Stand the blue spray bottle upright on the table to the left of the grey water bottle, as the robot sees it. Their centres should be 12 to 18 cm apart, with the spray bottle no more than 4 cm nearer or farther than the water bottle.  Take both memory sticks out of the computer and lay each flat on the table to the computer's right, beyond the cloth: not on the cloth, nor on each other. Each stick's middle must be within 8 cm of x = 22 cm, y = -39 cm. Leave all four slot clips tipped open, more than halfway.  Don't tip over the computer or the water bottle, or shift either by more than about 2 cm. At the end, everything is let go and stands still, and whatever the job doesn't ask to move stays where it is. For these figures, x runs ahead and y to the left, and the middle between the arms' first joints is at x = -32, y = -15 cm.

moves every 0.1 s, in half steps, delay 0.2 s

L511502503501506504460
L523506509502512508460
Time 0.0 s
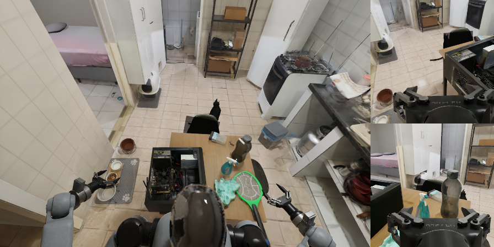C547 R627734343468528591594499534103e593745216 L397731357534556575591502458097e396701215

Re512470472 L531508509500516510460e479454507
Re516462465 L522506505499512506460e482446502
R498508499 L520508505500512508460
R498500500 L523508509502514510460
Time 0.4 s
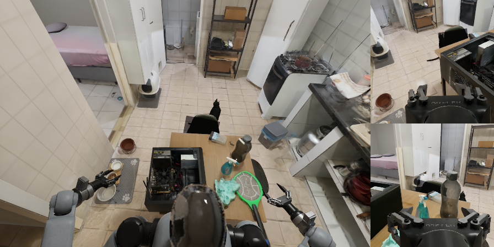C547 R627735343468528590594499534103e594743214 L402732359538558573586508450042e393698216

L529508509502516510474
Re512466474 L531508507500516510487e480472517
Re516464471 L517506504499510506500e486472512
R500504498 L518506506501512506500
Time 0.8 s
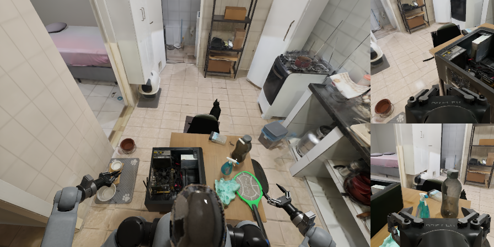C547 R627734343468527591594499533103e595741212 L406734360540559570580514442009e390694218

L521506509502514508500
L527508510500518510500
L527508508500516510500
Re509478486 L527506508502516510500
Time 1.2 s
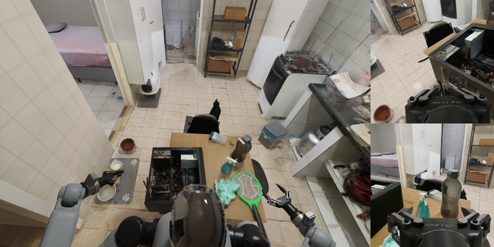C547 R627734343468528590594499534103e596738209 L411735362544561566573519435008e387691222

Re509478486 L527506508503518512500
R500504498 L529508507501518512500
L524506506500516510500e485508524
L526506506502516510500e486510526
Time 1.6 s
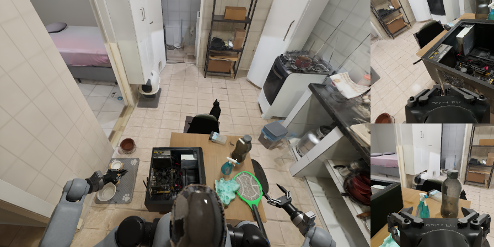C547 R627734343468528590594499534103e597736208 L416736364546563562563525427008e383690227

L527506510502518510500
L531508509500520510500
L522506507500516508500
Re506488492 L520506507502514510500
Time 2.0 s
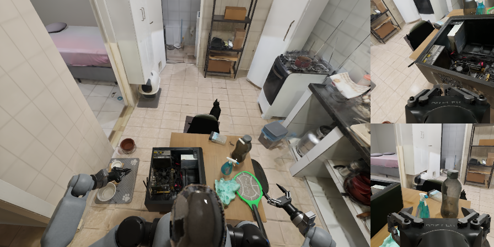C547 R627734343468528591594499534103e597735208 L421737366549566557551531420008e380690232

Re506486492 L523508509503516512500
L529506509503520512500
L522504505502516510500
L518506506500514510500
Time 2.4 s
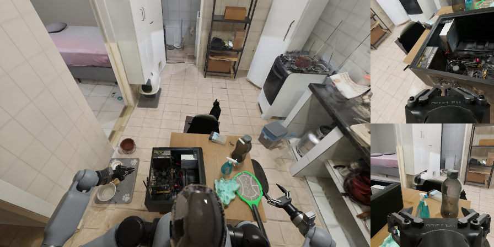C547 R627734343468528590594499534103e598734207 L426739368550569552538536415008e376689239

L524508506501518512500e486504536
L529506509503520512500e483506541
L520504507502514508500
L520506507500514508500
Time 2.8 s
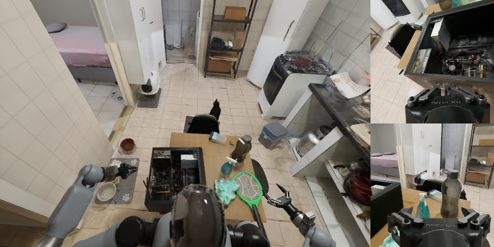C547 R627734343468528591594499534103e598734207 L430740369550572547526540412008e374688245

L525506508501518512500
L527506510503520512500
Re505490495 L520506505502514508500
Re504488493 L518506506500514510500
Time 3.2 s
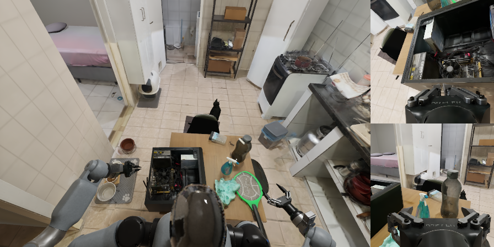C547 R627734343468528591594499534103e598733207 L435741371550575542512542410008e371687252

L522508507501518512500
L527506510503520512500
L516506506502514508500
R494508508498502499487 L516504506502512508500
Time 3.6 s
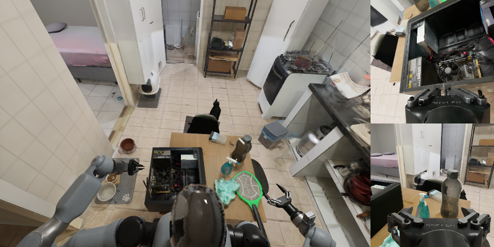C547 R627734343468528591594499534103e598732206 L440742372549579537497544410008e369686261

R489516515493502498487 L518506506500514510500
R482518519491502498490 L522506507500516510500
R482518519493502498500 L520506507502516510500
R484510512 L512504505501510506500
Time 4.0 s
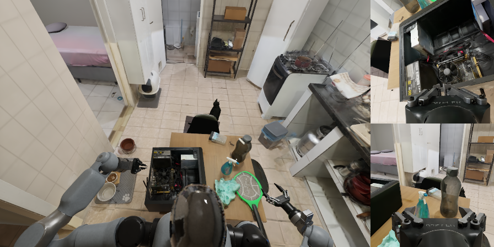C547 R626737345470531590595500532090e599732206 L444743374548581533487544411008e368685267

R486510512496500499500e511482493 L514504505499510506500
R487514515493502498500e517478492 L514506507500512508500
R480520517491502498500 L518506508502514510500
R480520517491502498500 L516506506502512510500
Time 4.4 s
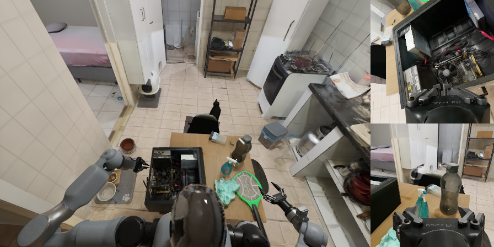C547 R624741349472536589595500530090e601731206 L447744375546584530475544414008e368684274

R481516517493502498500 L517504504502512508500
R481514517493502498500e520478497 L520504505500514508500
R482516519493502498500e526472496 L520506505500514508500
R479522515491500498500 L518506508502514508500
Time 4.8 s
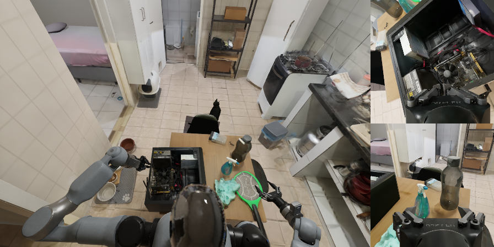C547 R621744352475541588596500527090e604728206 L451745376543586527465543417008e368683281

R480520517492502500500 L516506506502512508500
R481516517493502498500 L516506506502512508500
R481514517493502498500e531468501 L518506508500512510500
R482516519493502498500e539460501 L518506508500514510500
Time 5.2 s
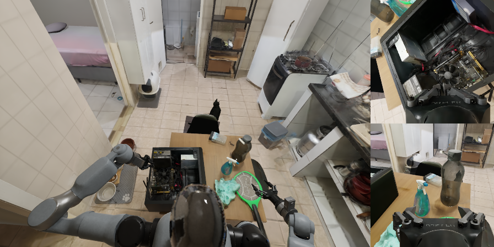C547 R618748356477546586597500525090e608725207 L455746378540588524455542421008e369682289

R479522515491500498500 L520506507502514508500
R479520515491500498500 L518506508502512508500
R481516517493502498500e535472510 L518506508500512508500
R480514519e539462509 L518508508500512508500
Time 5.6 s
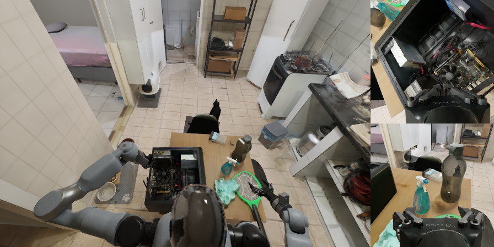C547 R616752359480551584597500523090e614720208 L459747379537590521445540427008e370681296

R479522515494500499500 L516508508502512510500
R481522515494500499500 L518510508502514510500
R480516517496500499500e535472518 L518510508500514508500
R481516517496502499500e541460517 L516510508500512508500
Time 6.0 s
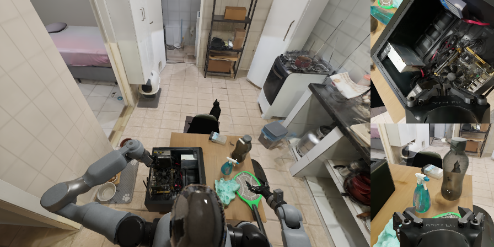C547 R613756363482554582598500522090e621716211 L463749381533592519436537433008e373680304

R479522513 L514512509502512508500
R479520515 L516516508502514508500e514482534
R480518517e532474523 L514518509500514510500e517480537
R484518518498502500500e540466527 L515514511502512510500
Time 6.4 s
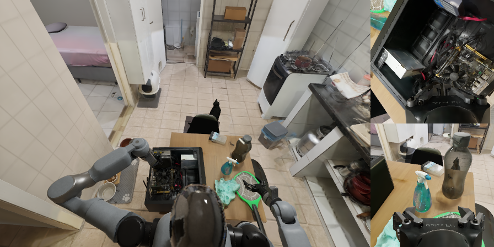C547 R610759366483556581598500521090e626712215 L466751382530594517429534439008e375679310

R485524514 L514514509502512508500
R483520514 L514518509500512508500
R486518518 L513522509500512508500
R486520518502500500500e529478528 L511524510500514510500
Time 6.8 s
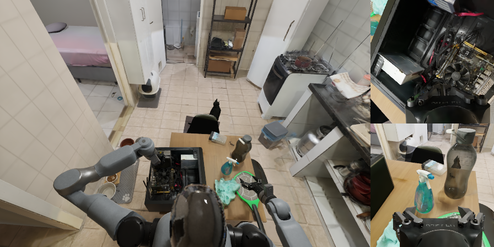C547 R607763370483556581598500520090e632708220 L470754384526595516421530447008e379676318

R484520518e530474532 L511524510500514510500
R482524513 L513522509502512508500
R485520514500500502500 L508524508502510508500
R488516517 L510526508500512508500e521484528
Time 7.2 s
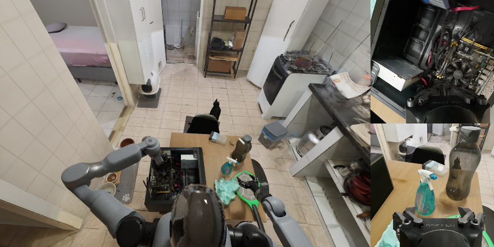C547 R604766373484556581598499520090e636707225 L472758386521597515415526454008e383675324

R488520517502500501500 L511528510500514508500e524482531
R486518518 L509524512502512510500
R487520515502500501500 L509524512502512510500
R487516515 L511526510502512508500
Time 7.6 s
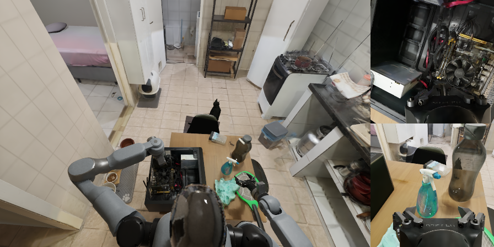C547 R602770376483554583598500520090e639707230 L475763388517598514410521463008e387674329

R491516513502500500500 L507528511502512508500
R491512513 L508528508500512508500
R492512510 L508528508500512508500
R493512512502500501500 L507528511502512508500
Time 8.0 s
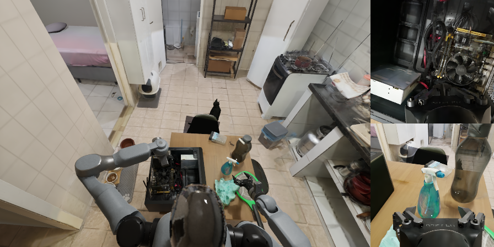C547 R599773379483552583598500520090e641707234 L477768390512598514405516471008e391674334

R494508508 L506520507501508504500
R497508505 L505518505499508504500e518490516
R498504507 L506522509501508506500e523490519
R498506507 L507522511502510508500
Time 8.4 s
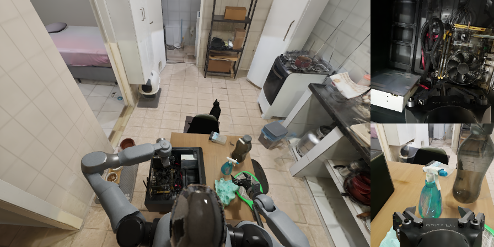C547 R598775381482552584598500520090e642708237 L478773391509599514403512478008e395674338

R498506507 L504520507501508506500
R497504505502500500500 L504518507501508506500
R497504505 L503518505499508506500
R497506505 L505516505499506504500
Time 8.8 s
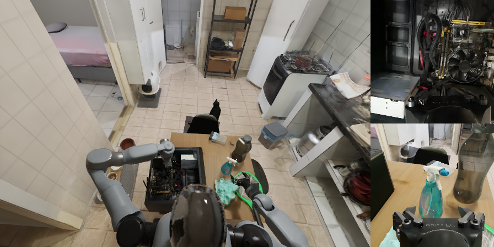C547 R597775382482551584598500521090e642709239 L479777393506599515401508485008e399673342

R499504504 L503514505501504504500
L503512505501506504500
R500502502 L505512503500506502500
R499502502 L501512504500504502500
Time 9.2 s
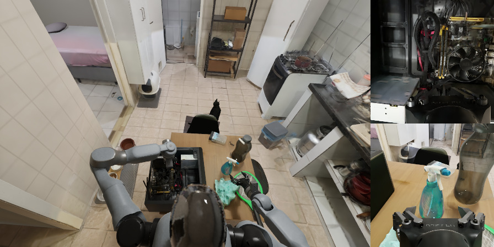C547 R597776382482551584598500521090e643709239 L480779394503599515401505489008e401674344

R499502502 L500512502e513492509
R501500504 L503510503501504504500e515490511
R501500504 L501508506
R500502502 L503508505501504504500
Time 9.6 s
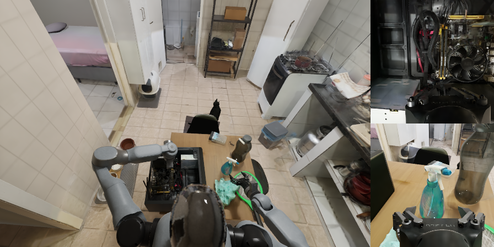C547 R596777383482551584598500521090e643710240 L481781394502599515400503492008e404673346

R500504502 L501510504
R500502502502502500500 L502510501500504502500
R500500502 L501510504500504502500
R498502500 L503510503499504504500
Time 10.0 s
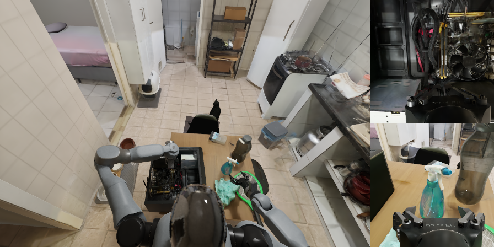C547 R596777383483550585598499520090e643710240 L481783395501599516400502495008e406673347

R499500502 L501510504501504504500
L499508502
L500506498e505490503
Le505490503
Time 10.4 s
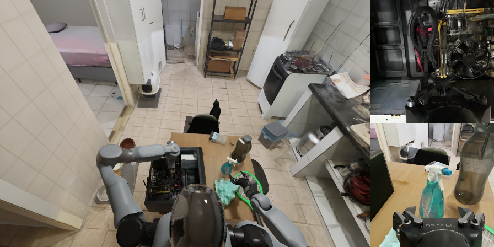C547 R596777384483550585598499520090e643711241 L482784396499599516400500497008e407673348

hold
hold
hold
R492502508 L497510503
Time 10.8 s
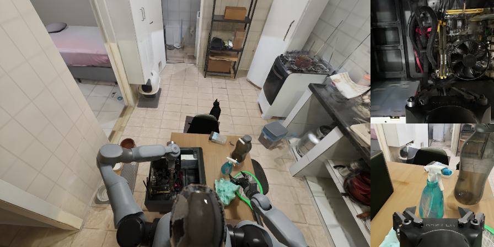C547 R596777384483550585598499520090e642711241 L482785395499599516400500497008e408673348

R483504516 L493520506
R479506522 L488528509
R481506523 L488528509
R487510524 L490528509
R492512525 L491528506
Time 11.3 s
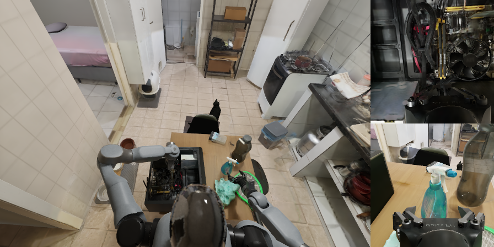C547 R593778387483550585598499520090e642715244 L480789397499599516400500497008e408674349

R494514526 L493528506e512496507
R494514526 L493528504e514494509
R494514526 L493526506
R494514524 L495528505
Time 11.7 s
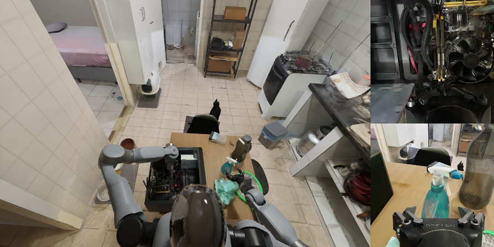C547 R591781392483550585598499520090e640722248 L479795397500599516400500497008e409676350

R495514524 L498524500
R496516526 L498518500
R496516526 L499514502e514488507
R494514526 L498512500e514486507
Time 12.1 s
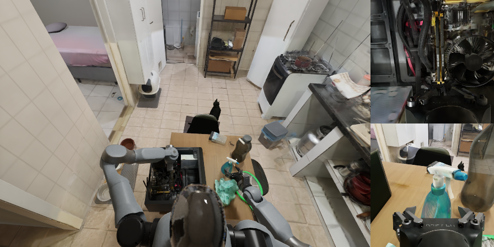C547 R590784397483550585598499520090e638727252 L479799398499599516400500497008e411676351

R495514524 L497508503
R495514522 L497508505
R497510513500500500460 L499508506
R499504504500498500460 L498508507
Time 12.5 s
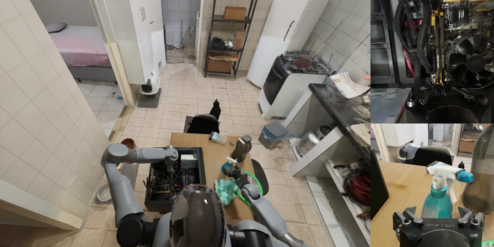C547 R589786402483550585598499520090e636732255 L479801398499599516400500497008e412675352

R500502500500498500460 L497510505e514490507
R502500500500500500460 L497510505e516488508
R502500500500500500460 L497510505
R502500500500500500461 L497510505
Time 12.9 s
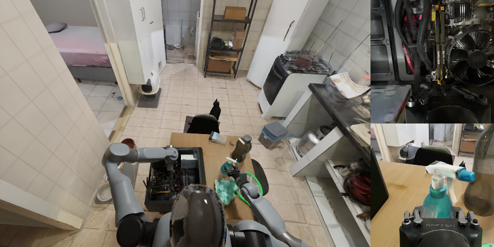C547 R589787403482550585598500520060e635733256 L479801400500599517400500497008e414675352

R500488500500500500461 L496496501
R500476500 L497482497
R499466502 L497472497
R499466504 L500470498
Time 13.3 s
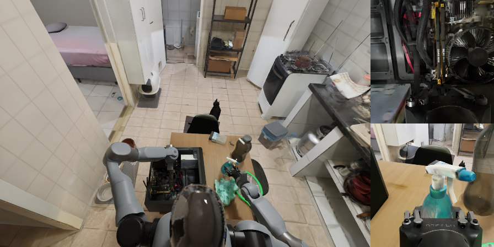C547 R589786403483550585598500520060e635733256 L479801401499599516400500497008e414673353

R498468509500502500490 L501472494
R497468515500504500490 L501474487498500500500
R494468524502506501490e502502524 L501480479496500499500
R492476527502508501490e501506529 L501484477
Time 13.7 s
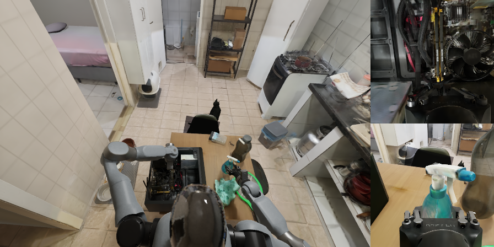C547 R589781404484551584598500519060e636732257 L479795399499599515400500497008e413670351

R490484527502506500490 L500492473496500499500
R489488530502506500490 L501496471
R491494531502508500490 L499498471496500501500
R492498533500510502490 L501500469
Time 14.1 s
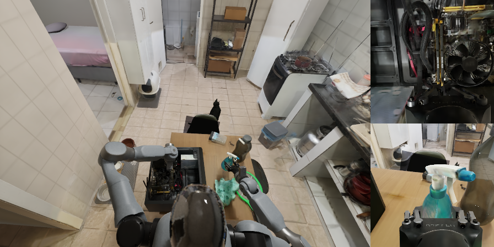C547 R588778409489550586599499513060e635735262 L479793394500599513400501497008e411669350

R491498531500510502490e493510539 L499500471496500499500
R491496531502508501490e499502539 L498500467
R493496531501506498490 L497498472496500501500
R495498532500508500490 L501500469494502501500
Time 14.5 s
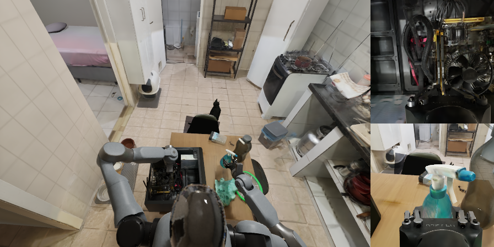C547 R587778415495550586600500506060e631740269 L479793388501600510400501497008e410669349

R491496531500508502490 L499500471
R493496531500510500490e491508539 L499500469496500499500
R491498531502510500490e496502542 L499500469
R492496533502508500490 L497500472496500501500
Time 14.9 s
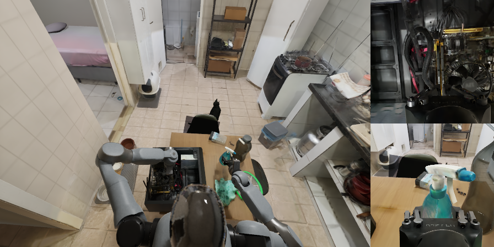C547 R587778420501551586600500499060e628742275 L480793382501600507400501497008e409668348

R493500531500508500490 L499500469
R491498531500508502490 L499500469496500501500
R491498531500508502490e489502538 L499500469494500499500
R493498531500508500490e493498541 L497500472
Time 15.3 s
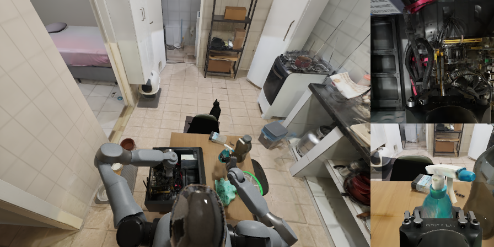C547 R586778426506550586600500493060e626744282 L480793376501600505400501497008e407668348

R493494532501508498490 L497498472496500501500
R493496532502508500490 L498500467
R493498520 L500500482
R496498517500504500490e500492527 L498500482498500499500
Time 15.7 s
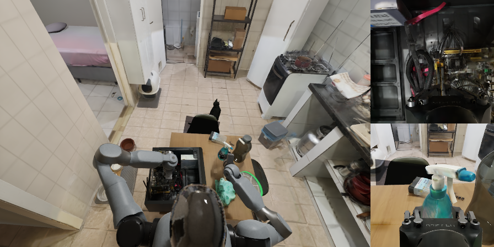C547 R585778432511550586599499487060e623745289 L480793371501600502400501497008e406668347

R497498521500506500490e499490531 L498500482496500499500
R497494521 L500500482
R496496519502506500490 L500500484
R494498518500506502490 L498500482
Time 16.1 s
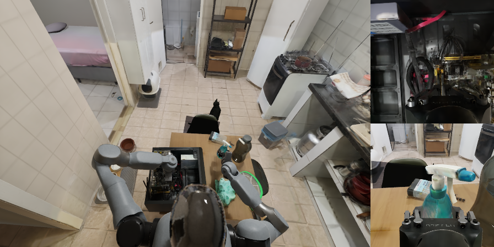C547 R584778436514550585599499484060e621745294 L480793367502600500400502497008e405669346

R490498519500504502490e494494526 L497500480496500501500
R497496513e505486521 L497500488
R500496510501502498490 L498502492
R502498510 L500504490
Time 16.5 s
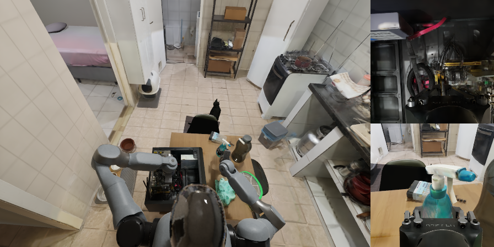C547 R583778439516550585598500481060e619745297 L480793364502600498400501497008e405669346

R498498511500504500490 L499506488
R497496511 L497508488498500500500
R496496509e506488515 L498506490
R497496505e511484512 L499508494
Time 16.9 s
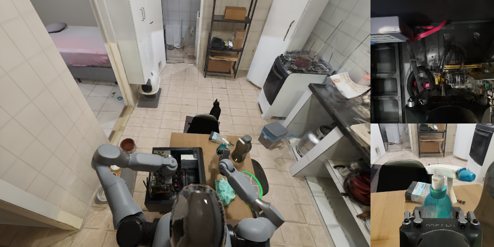C547 R583779440518550584598500479060e619744300 L480794362501600498400501497008e405669346

R500494502 L499510496
R502496501 L499510496
R502496501 L500510498
R500496502 L500510498
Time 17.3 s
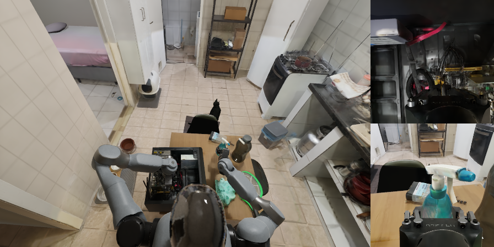C547 R583779440518550584598499479060e619743301 L480796361501600497400501497008e405670346

L500510498498500500500
Re510486508 L500510500
Re512484507 L498510500
L498512500
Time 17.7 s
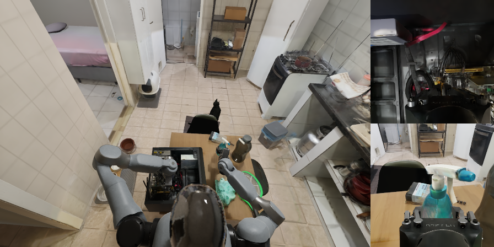C547 R583778441518550584598500479060e620742301 L480797361501600497400501497008e406671347

L499512502
L499506502
hold
hold
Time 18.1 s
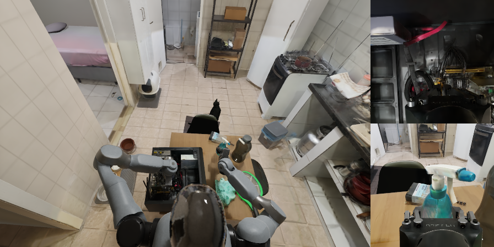C547 R583778441518550585598499479060e621741302 L480799361501600496400501497008e406672347

hold
hold
hold
hold
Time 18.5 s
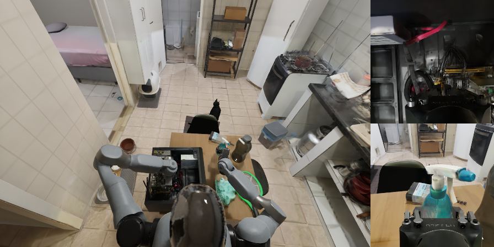C547 R583778441518550585598500479060e621741302 L480799361501600497400501497008e406672347

hold
R500510500 L500506500
R500520500 L500512498
R502528500 L499512496
R500530498 L499510496
R498528499 L501506496
R498528499 L501508494
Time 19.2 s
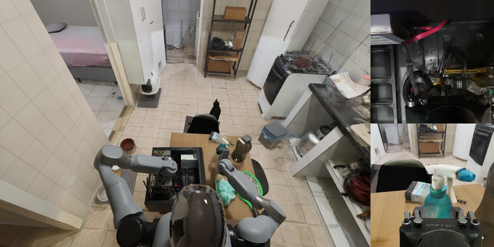C547 R584781441519550585598499479060e621741302 L480801361501600497400501497007e406672348

R498528499 L502508489
R498526499 L501510485
R497518497500500500516 L500510482
R497510497500500500516 L500512482
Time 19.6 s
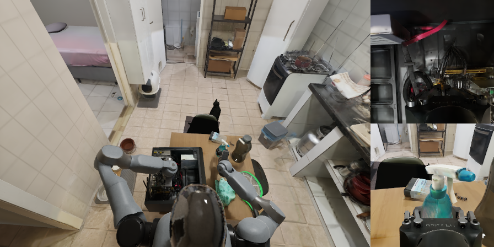C547 R584786441519550585598499479060e620742301 L480801360501600497400501497006e407673348

R496506499500500500514 L498510484
R496506499498500500505 L499508488
R498506499 L499494494e502486500
R500504498 L499482494e499480496
